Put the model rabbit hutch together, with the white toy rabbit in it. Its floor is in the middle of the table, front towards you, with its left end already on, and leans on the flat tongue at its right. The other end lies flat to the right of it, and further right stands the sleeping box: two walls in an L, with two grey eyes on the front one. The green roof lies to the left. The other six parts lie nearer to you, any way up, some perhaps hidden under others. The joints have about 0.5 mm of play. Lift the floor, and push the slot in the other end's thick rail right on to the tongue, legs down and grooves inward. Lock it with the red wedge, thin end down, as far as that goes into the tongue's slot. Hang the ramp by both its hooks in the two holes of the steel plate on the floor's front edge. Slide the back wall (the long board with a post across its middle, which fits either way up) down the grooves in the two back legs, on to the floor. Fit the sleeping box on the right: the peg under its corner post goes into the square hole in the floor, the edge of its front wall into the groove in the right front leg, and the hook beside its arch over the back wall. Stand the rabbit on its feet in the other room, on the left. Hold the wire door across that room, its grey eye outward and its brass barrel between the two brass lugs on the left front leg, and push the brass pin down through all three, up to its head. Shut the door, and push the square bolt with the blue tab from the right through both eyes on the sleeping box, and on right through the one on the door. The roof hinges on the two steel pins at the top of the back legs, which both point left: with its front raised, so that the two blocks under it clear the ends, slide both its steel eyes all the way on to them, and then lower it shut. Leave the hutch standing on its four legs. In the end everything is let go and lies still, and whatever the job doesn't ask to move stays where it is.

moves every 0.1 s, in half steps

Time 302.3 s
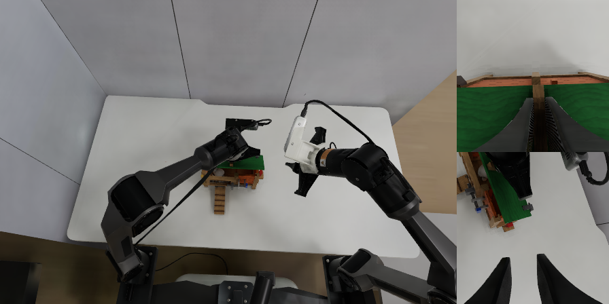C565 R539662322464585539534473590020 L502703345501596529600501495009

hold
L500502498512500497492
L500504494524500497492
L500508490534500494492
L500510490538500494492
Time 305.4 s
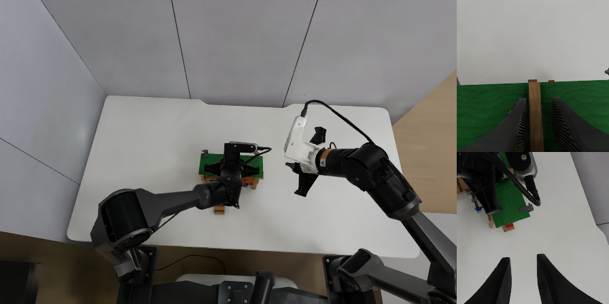C565 R539662322464585539534473590020 L503705341505575566600499494020

L465434476500492502500
L447424480498486498500
L429434489496482496500
L424450494496480496500
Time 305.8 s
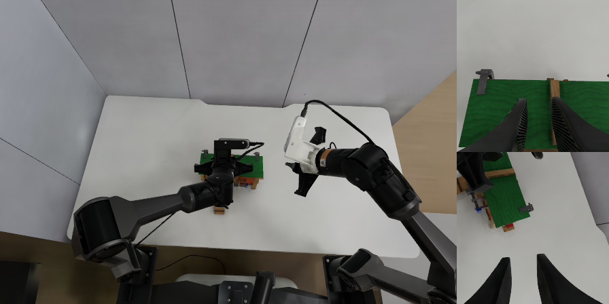C565 R539662322464585539534473590020 L495694338502576565600496500020

L426466498496482498500
L446482499496488500500
L456486496496490500500
L460488496498492500500
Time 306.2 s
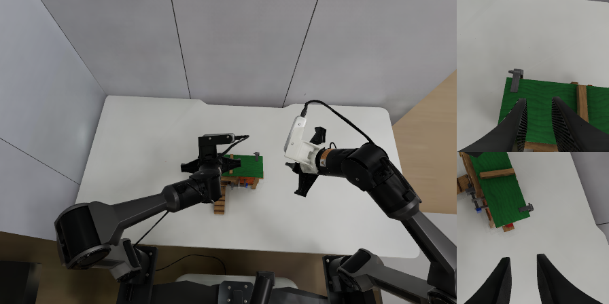C565 R539662322464585539534473590020 L487691337499577564600495508020

L462488494498492500500
L466488496498492500500
L470490497498492500500
L474492497498494500500
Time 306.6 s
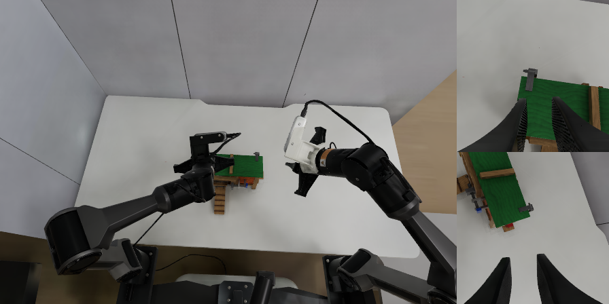C565 R539662322464585539534473590020 L482689337497578563599494512020

L476494497
L478494497498496500500
L478492497498494500500
L482494497
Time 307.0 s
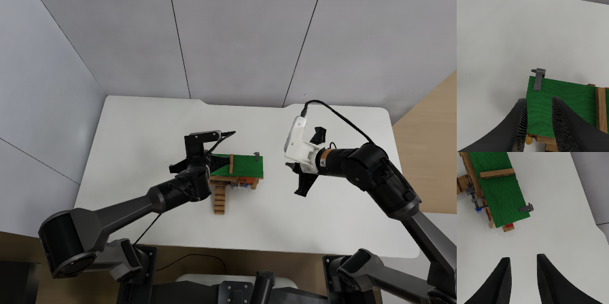C565 R539662322464585539534473590020 L479688336497578562599493514020

L486496499
L492498498
L494498500
L494498500
L494498500
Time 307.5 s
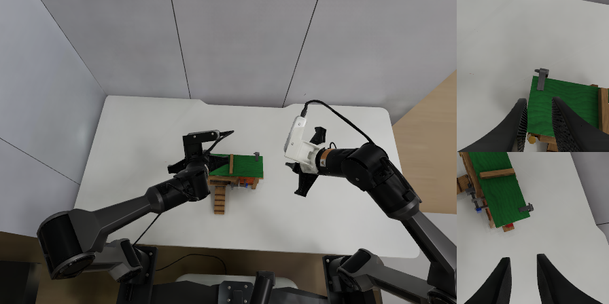C565 R539662322464585539534473590020 L478688336496579562599493515020

L496498500
hold
hold
hold
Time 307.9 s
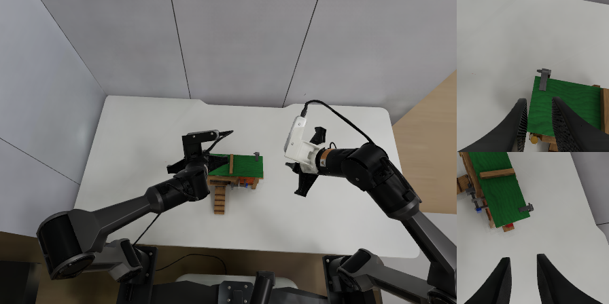C565 R539662322464585539534473590020 L478688336495579562599494515020

hold
hold
hold
hold
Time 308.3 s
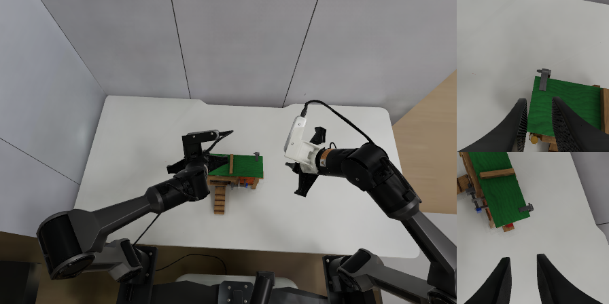C565 R539662322464585539534473590020 L478688336495579562599494515020

hold
hold
hold
hold
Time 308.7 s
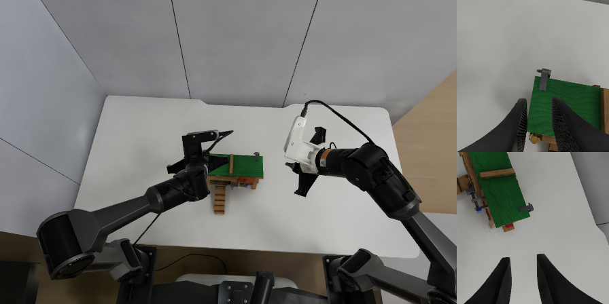C565 R539662322464585539534473590020 L478688336495579562599494515020

hold
hold
hold
hold
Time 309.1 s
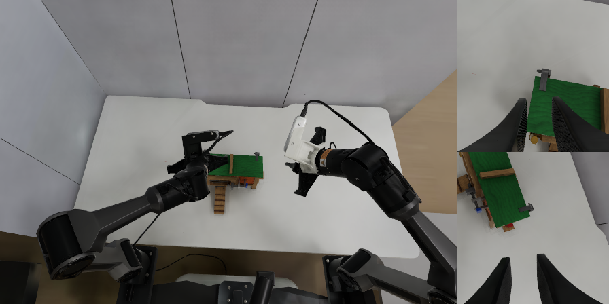C565 R539662322464585539534473590020 L478688336495579562599494515020

done
